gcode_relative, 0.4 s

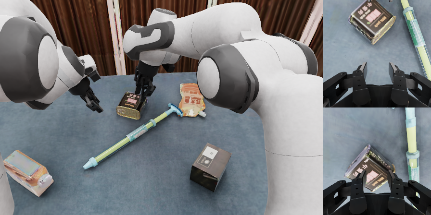R 643 60 93, -14 28 -95, -91 -40 1, 40. L 580 213 103, 13 -32 -94, -91 -40 1, 41. Camera -96 -9 814, 68 -1 -73, -2 -100 0

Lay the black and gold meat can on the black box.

T1 G91 G1 X14.5 Y-17.0 Z-2.6 A0.0 B-0.1 C0.3 S39.9
T2 G91 G1 X11.1 Y-17.4 Z-3.6
